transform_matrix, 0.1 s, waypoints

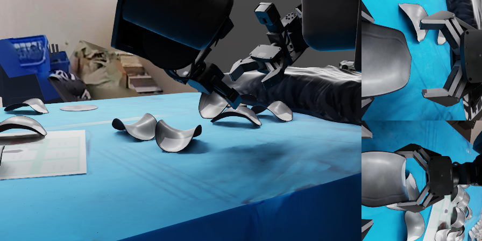R 249 3 139, 4 79 -61, 100 2 10, 107. L 251 60 106, 13 -76 -64, -99 -3 -16, 98. Camera -491 670 245, 82 -54 -19, -55 -84 0
right matrix: -0.086 0.995 0.044 0.249 0.610 0.018 0.792 0.003 0.788 0.095 -0.608 0.139; gripper: 0.107
left matrix: -0.101 -0.986 0.129 0.251 -0.649 -0.032 -0.760 0.060 0.754 -0.161 -0.637 0.106; gripper: 0.098

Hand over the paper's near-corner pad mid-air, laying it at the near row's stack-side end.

right matrix: -0.083 0.996 0.043 0.247 0.609 0.016 0.793 0.018 0.789 0.092 -0.607 0.128
left matrix: -0.103 -0.986 0.130 0.251 -0.649 -0.032 -0.760 0.061 0.754 -0.163 -0.637 0.106; gripper: 0.091
